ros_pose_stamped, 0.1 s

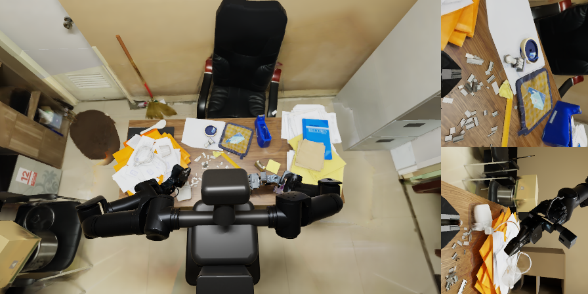R 207 -89 149, -3 99 -17, 100 3 0, 7. L 285 194 142, 64 -45 -62, -58 -82 0, 0. Camera -36 10 1388, 35 0 -94, -2 -100 0
right_pose: {position: {x: 0.2069, y: -0.0892, z: 0.1493}, orientation: {x: -0.532, y: -0.548, z: -0.449, w: 0.463}}
right_gripper: {position: 0.0067}
left_pose: {position: {x: 0.2849, y: 0.1941, z: 0.1418}, orientation: {x: 0.858, y: -0.273, z: 0.415, w: 0.132}}
left_gripper: {position: 0.0000}

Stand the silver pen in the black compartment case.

right_pose: {position: {x: 0.2061, y: -0.0852, z: 0.1355}, orientation: {x: -0.532, y: -0.547, z: -0.449, w: 0.464}}
right_gripper: {position: 0.0000}
left_pose: {position: {x: 0.2850, y: 0.1938, z: 0.1420}, orientation: {x: 0.858, y: -0.272, z: 0.415, w: 0.132}}
